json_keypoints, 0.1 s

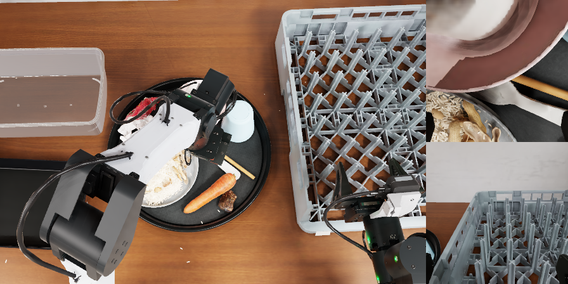R 245 -235 183, 100 7 -6, 7 -100 -4, 94. L 346 75 44, 17 4 -98, -34 -94 -9, 94. Camera 24 43 888, 36 -1 -93, -2 -100 0
{"right": {"points": [125.9, -244.0, 189.9, 241.2, -178.5, 184.8, 249.4, -291.7, 180.9]}, "left": {"points": [325.9, 71.0, 162.3, 327.3, 22.1, 38.9, 365.6, 128.5, 49.4]}}

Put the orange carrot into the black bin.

{"left": {"points": [324.9, 69.1, 176.7, 327.2, 18.5, 54.0, 367.0, 124.4, 63.6]}}
